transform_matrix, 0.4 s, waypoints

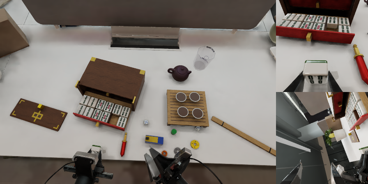R 220 -38 172, 72 70 0, -26 27 -93, 43. L 231 159 50, 90 -10 -43, -11 -99 0, 32. Camera 154 -3 750, 44 2 -90, 5 -100 0
right matrix: 0.646 -0.260 0.718 0.220 -0.664 0.274 0.696 -0.038 -0.378 -0.926 0.004 0.172; gripper: 0.043
left matrix: 0.423 -0.112 0.899 0.231 -0.045 -0.994 -0.102 0.159 0.905 0.003 -0.425 0.050; gripper: 0.032

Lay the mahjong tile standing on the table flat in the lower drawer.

right matrix: 0.644 -0.261 0.719 0.220 -0.665 0.273 0.695 -0.038 -0.378 -0.926 0.002 0.172
left matrix: 0.397 -0.300 0.867 0.247 -0.444 -0.890 -0.105 0.142 0.803 -0.343 -0.487 0.073; gripper: 0.000
